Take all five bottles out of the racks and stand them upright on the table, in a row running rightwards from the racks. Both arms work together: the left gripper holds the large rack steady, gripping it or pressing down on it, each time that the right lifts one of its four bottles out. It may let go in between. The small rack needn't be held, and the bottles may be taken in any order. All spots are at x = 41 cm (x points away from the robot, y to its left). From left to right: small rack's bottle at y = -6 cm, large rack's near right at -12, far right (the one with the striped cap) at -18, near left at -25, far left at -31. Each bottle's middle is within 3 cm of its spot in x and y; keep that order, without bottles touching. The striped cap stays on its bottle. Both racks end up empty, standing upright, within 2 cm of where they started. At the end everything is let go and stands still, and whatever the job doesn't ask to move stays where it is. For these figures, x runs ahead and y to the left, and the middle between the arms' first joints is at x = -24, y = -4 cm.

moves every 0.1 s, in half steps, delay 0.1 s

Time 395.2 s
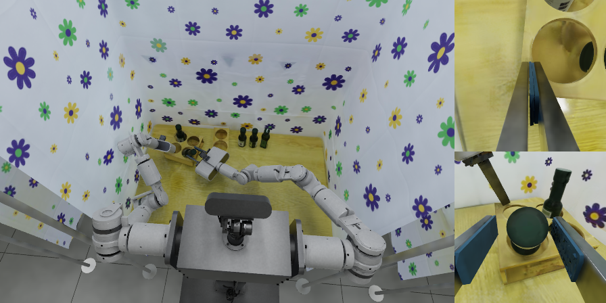C559 R455793425424528559559490580051e571732364 L421807438510592539596500473000e427774355

R500498500500500500465e510516501 L500506498
R500500500500500500465e512518501 L498502494
R500502500498500502475 L498502496
R500500500500500500486
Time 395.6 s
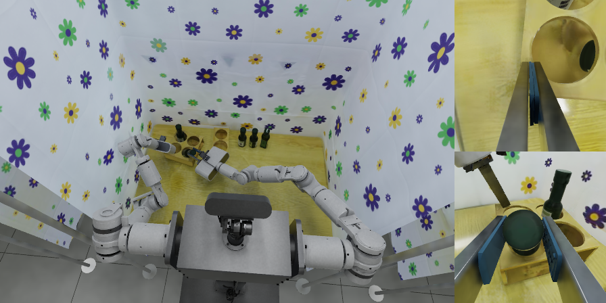C559 R455792425424528559559491580032e572733364 L421807438511591539596500473000e427775354

R500498502500500500486
R500498502500500500486
hold
hold
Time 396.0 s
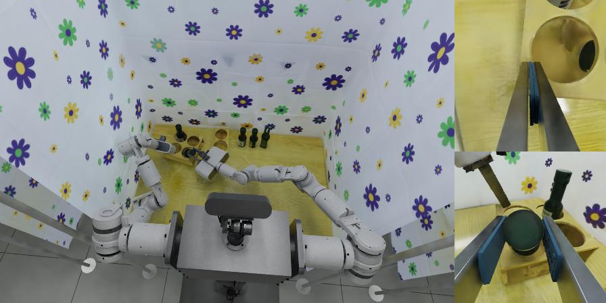C559 R455792425424528559559490580032e572733364 L421807438511591539596500473000e427775354

hold
R500482500498500494490
R500462500493498490490
R504446496489496487490
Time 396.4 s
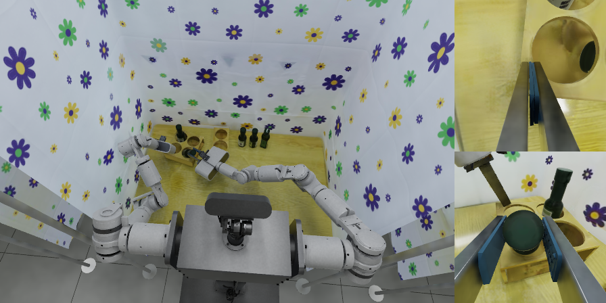C559 R455790424425533557558491581032e573727365 L421807438511591539596500473000e427775354

R508436493489492483490
R515420487490488481490
R519410483492484479490
R559428489493502487490
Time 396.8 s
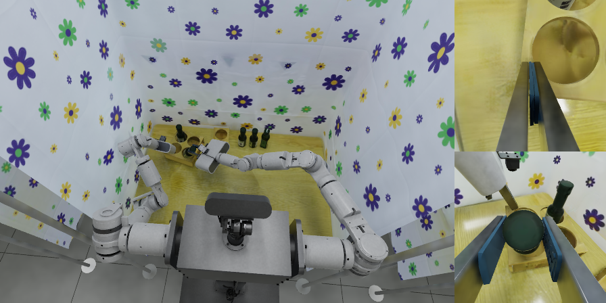C559 R457775421426548547549490587032e575703366 L421807438511591539596500473000e427775354

R598452494491520493490
R623478513492536497490
R630492526494546502490
R634500526494548504490
